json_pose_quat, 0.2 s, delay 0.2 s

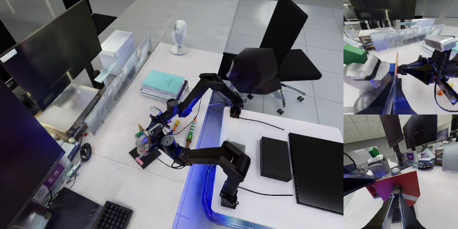R 473 77 124, 52 85 1, 82 -50 -26, 10. L 444 131 164, 82 -50 -27, -52 -86 0, 0. Camera 201 627 1023, 16 -60 -79, -97 -26 0
{"right": {"position": [0.473, 0.077, 0.124], "rotation": [0.426, -0.654, -0.260, -0.569], "gripper": 0.010}, "left": {"position": [0.444, 0.131, 0.164], "rotation": [0.160, 0.768, -0.214, 0.582], "gripper": 0.000}}

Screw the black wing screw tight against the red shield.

{"right": {"rotation": [0.429, -0.655, -0.257, -0.566], "gripper": 0.029}}
